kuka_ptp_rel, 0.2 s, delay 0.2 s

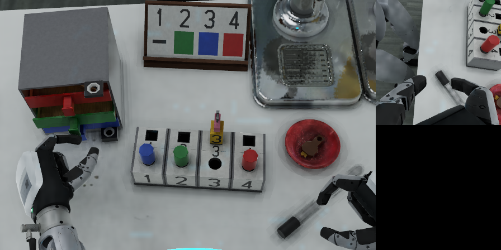R joints 48 -76 -9 -8 0 -33 -9, 218 -186 130, 2 69 -72, 99 6 9, 34, tips 11 108 170, 8 163 177, -1 112 105, -22 117 102, -41 128 102. L joints 11 3 6 -9 26 19 8, 359 201 75, 75 -61 -26, 63 78 -2, 27, tips 13 111 162, 20 161 176, 17 111 102, 38 117 97, 57 126 94. Camera -18 -4 843, 48 3 -88, 2 -100 -3

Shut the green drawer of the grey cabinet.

R: GRIP(37.2)
L: PTP_REL {A1 -0.05, A2 0.01, A3 -0.02, A4 0.25, A5 -0.04, A6 -0.22, A7 0.13}
L: GRIP(34.7)
